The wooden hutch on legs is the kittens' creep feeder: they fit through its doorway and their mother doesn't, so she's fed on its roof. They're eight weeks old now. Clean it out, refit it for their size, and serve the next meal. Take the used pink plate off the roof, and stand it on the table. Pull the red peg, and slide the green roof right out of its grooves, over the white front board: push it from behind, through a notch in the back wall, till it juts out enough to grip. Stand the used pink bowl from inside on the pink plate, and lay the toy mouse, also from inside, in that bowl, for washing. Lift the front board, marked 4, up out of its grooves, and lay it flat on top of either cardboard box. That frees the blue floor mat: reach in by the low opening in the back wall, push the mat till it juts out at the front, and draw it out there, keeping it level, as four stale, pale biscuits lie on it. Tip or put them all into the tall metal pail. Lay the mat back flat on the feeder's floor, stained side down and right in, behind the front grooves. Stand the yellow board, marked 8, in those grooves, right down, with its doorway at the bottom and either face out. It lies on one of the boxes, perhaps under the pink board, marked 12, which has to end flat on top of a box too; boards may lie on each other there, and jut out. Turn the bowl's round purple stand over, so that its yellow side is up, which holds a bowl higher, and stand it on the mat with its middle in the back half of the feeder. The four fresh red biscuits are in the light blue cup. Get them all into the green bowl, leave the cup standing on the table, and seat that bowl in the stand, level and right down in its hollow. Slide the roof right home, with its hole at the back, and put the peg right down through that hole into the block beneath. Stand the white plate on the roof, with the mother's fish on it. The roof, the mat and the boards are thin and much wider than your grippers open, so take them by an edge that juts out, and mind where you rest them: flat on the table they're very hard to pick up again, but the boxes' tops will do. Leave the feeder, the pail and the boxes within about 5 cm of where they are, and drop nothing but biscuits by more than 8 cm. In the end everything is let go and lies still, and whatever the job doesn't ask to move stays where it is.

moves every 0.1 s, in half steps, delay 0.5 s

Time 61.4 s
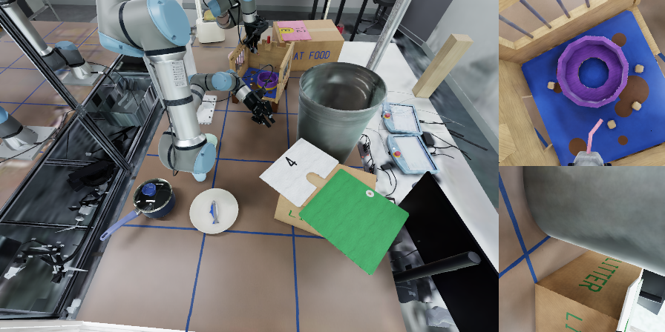C555 R528693448564545437551415492033 L509672584513598513432519429027

R493492745530430569500 L474526723500496502490
R491494743530430569500 L470552719
R489496743531428571500 L464584704506496503490
R489498743533426571500 L459610692509498505490
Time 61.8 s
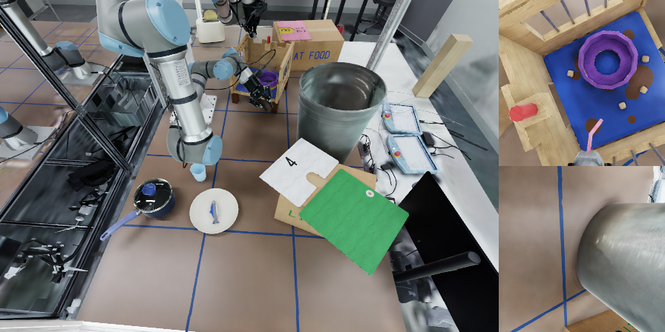C555 R526692477560570460576435499033 L507659600514599510432517428027

R486508739533424573500 L455634677509498505490
R484516736535422574500 L454650667511498505490
R483532708533426571500 L451664659509498505490
R479544682530430567500 L450670653509498505490
